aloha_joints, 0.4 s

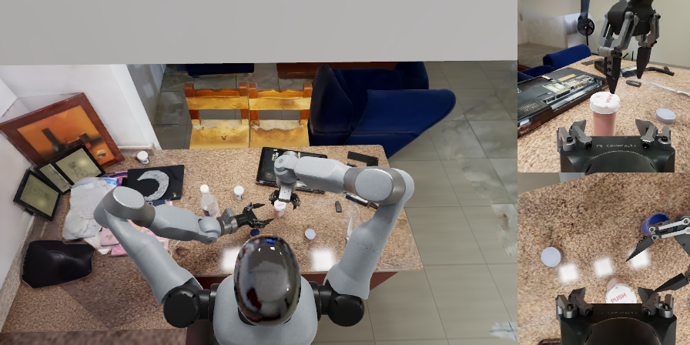R joints -108 -75 67 104 30 23 -52, 413 -101 137, 0 0 -100, 24 97 0, 81. L joints 135 48 -56 -123 -87 -27 -12, 415 -40 94, 43 -82 -37, -88 -47 3, 78. Camera -150 23 1272, 55 -2 -84, -3 -100 0
[2.355, 0.846, -0.972, -2.146, -1.513, -0.477, -0.204, 0.77, -1.880, -1.308, 1.170, 1.820, 0.526, 0.396, -0.907, 0.79]

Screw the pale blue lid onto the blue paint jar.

[2.224, 0.601, -0.646, -2.239, -1.374, -0.715, 0.054, 0.78, -1.880, -1.309, 1.170, 1.820, 0.525, 0.395, -0.907, 0.79]
